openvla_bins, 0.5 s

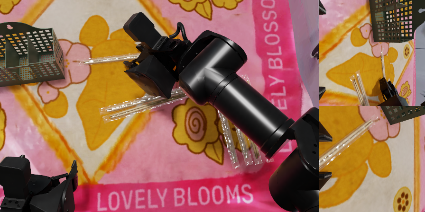R -62 -125 1016, -55 -14 82, 57 -79 24, 47. L -235 113 863, 10 -58 81, 99 9 -6, 105. Camera 952, 0 -29 -96

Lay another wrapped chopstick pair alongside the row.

131 150 121 115 143 99 83 128 128 128 128 128 128 255
